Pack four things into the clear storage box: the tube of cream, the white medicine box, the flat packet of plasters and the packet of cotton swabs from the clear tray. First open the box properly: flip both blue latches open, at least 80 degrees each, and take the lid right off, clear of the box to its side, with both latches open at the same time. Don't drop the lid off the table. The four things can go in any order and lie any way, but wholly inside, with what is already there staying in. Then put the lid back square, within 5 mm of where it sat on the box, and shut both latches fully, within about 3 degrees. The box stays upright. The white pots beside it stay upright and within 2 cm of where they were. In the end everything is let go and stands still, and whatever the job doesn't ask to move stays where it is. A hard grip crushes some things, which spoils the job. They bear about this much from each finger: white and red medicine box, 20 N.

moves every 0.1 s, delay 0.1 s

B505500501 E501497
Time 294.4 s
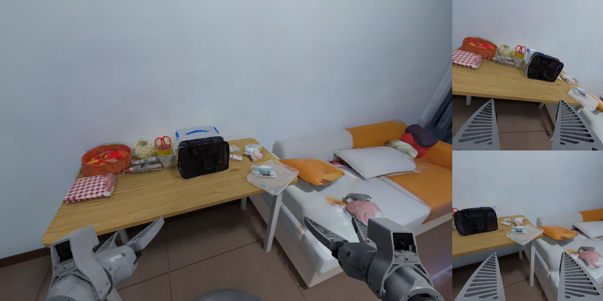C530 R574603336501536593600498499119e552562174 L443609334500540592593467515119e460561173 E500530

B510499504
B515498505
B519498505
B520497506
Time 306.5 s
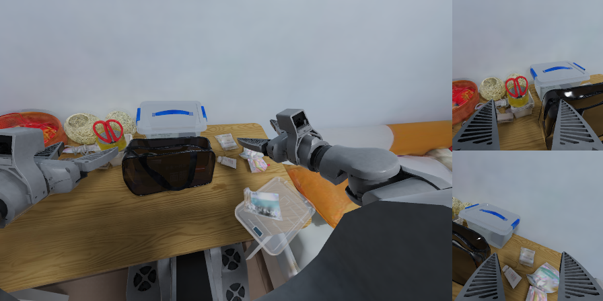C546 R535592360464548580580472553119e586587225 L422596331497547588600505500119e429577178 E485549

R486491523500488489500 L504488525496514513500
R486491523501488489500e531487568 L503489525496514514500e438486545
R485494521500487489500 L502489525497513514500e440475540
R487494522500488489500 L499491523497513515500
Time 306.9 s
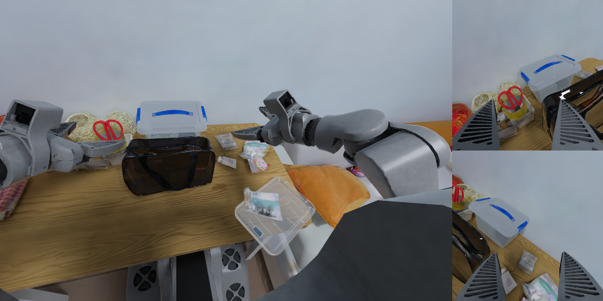C546 R528590368458555572565462566119e598586253 L425592340506552585595522479119e405576196 E485549

R486495522500488489500 L499492522496513515500
R486495523500489489500 L502494522496514514500
R484493525499489488500 L500493523497513514500
R482491528499490488500 L501493522497514514500
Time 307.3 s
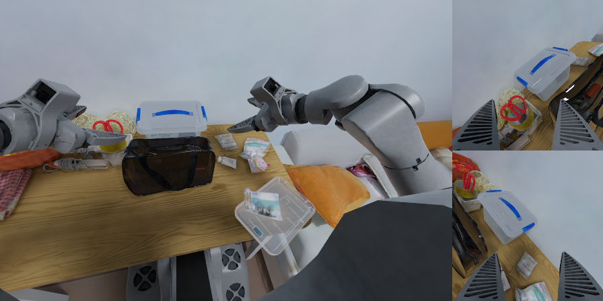C546 R521591375455564563546456577119e605575275 L426591349511559580584538461119e387562211 E485549

R486489532499491488500 L501492528494513513500e469439545
R485489532499491488500 L500493534491512512500e473432559
R484486534500491489500 L489483543493510514500
R482482536501491490500e488455547 L489479546495510513500
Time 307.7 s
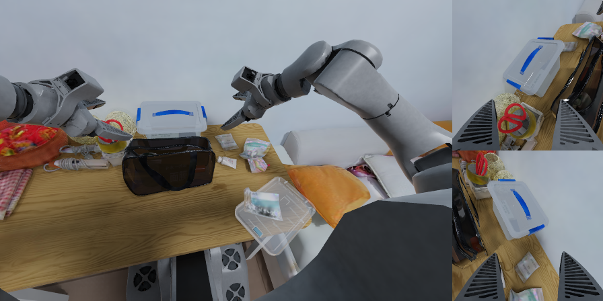C546 R512595384460577549522456587119e604558300 L429595359515573567566543439119e376539233 E485549

R481482537502491490500e483458543 L491479548494511513500e497453564
R479481537502490490500 L491479550494512514500e504458567
R484481525502494495500 L493477539497509510500e504470547
R484483520501495496500 L496476537497509509500e507473543
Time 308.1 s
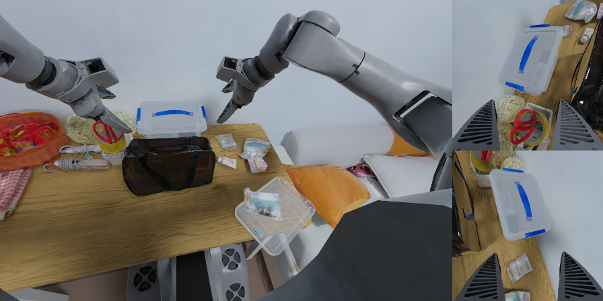C546 R507594393465583544507456589119e598546314 L427596369513581557553543427119e376527251 E485549

R485497516499493494500 L500484532497508508500
R483494517500493494500 L503486529497507506500
R489494511500496497500 L504491517499505503500
R490495509500497497500 L503492515499504503500
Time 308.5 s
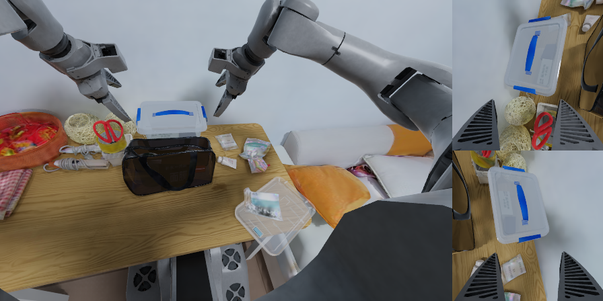C546 R502593399469586540497457590119e591540321 L426593380510586551541543419119e379519266 E485549

R492499508500496496500 L502500511497504503500
R490497508500496497500 L503497513498504503500
R492498507500497498500 L503498510498504503500
R493499505500497498500e494488506 L503498508498503502500
